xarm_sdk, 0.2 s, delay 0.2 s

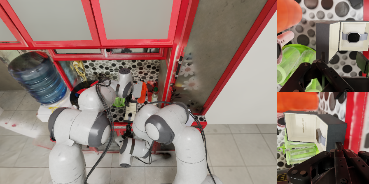R 479 60 25, 95 -2 -32, -32 1 -95, 0. L 603 60 150, 3 -1 -100, -99 15 -3, 60. Camera -43 -24 1075, 63 1 -78, -1 -100 -1
right.set_servo_cartesian([479.3, 60.1, 25.2, -108.4, 0.3, -91.2])
right.set_gripper_position(4)
left.set_servo_cartesian([603.3, 59.8, 149.6, -178.4, -0.4, -98.5])
left.set_gripper_position(586)

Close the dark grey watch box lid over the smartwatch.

right.set_servo_cartesian([484.9, 63.7, 23.2, -108.1, 0.0, -90.2])
right.set_gripper_position(5)
left.set_servo_cartesian([628.6, 55.7, 140.3, -180.1, 0.4, -98.0])
left.set_gripper_position(589)
